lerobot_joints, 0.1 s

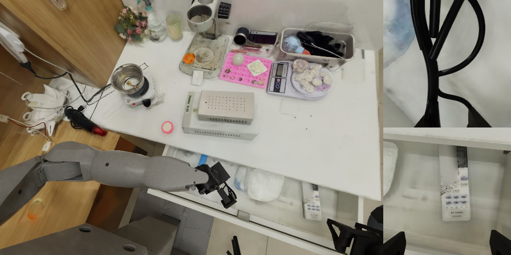R joints -11 -114 65 114 -96 -9 7, 311 -577 41, 40 15 -90, 12 -99 -11, 71. L joints 38 11 -84 -95 -46 41 74, 348 -216 -87, 11 -18 -98, -75 63 -20, 30. Camera 323 -211 613, 27 20 -94, 27 -95 -13
{"right_j1.pos": -10.8, "right_j2.pos": -114.0, "right_j3.pos": 65.1, "right_j4.pos": 113.9, "right_j5.pos": -96.0, "right_j6.pos": -8.8, "right_j7.pos": 7.5, "right_grip.pos": 79, "left_j1.pos": 37.9, "left_j2.pos": 10.8, "left_j3.pos": -83.9, "left_j4.pos": -94.7, "left_j5.pos": -46.4, "left_j6.pos": 41.0, "left_j7.pos": 74.2, "left_grip.pos": 33}

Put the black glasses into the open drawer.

{"right_j1.pos": -10.8, "right_j2.pos": -114.0, "right_j3.pos": 65.1, "right_j4.pos": 113.9, "right_j5.pos": -96.0, "right_j6.pos": -8.8, "right_j7.pos": 7.5, "right_grip.pos": 80, "left_j1.pos": 35.5, "left_j2.pos": 9.9, "left_j3.pos": -82.4, "left_j4.pos": -93.3, "left_j5.pos": -48.6, "left_j6.pos": 39.9, "left_j7.pos": 74.6, "left_grip.pos": 26}
